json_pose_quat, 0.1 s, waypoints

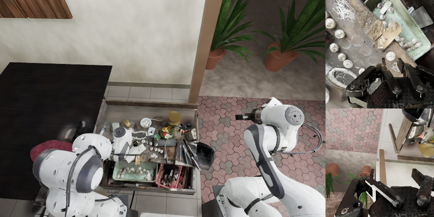R 349 -429 406, 49 1 -87, 0 100 1, 88. L 335 249 41, 0 -1 -100, -61 79 0, 35. Camera -85 38 1240, 54 -3 -84, -9 -100 -2
{"right": {"position": [0.349, -0.429, 0.406], "rotation": [0.256, 0.004, 0.967, 0.006], "gripper": 0.088}, "left": {"position": [0.335, 0.249, 0.041], "rotation": [0.002, 0.325, -0.946, 0.003], "gripper": 0.035}}

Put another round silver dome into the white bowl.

{"left": {"position": [0.332, 0.250, 0.030], "rotation": [0.003, 0.333, -0.943, 0.002]}}
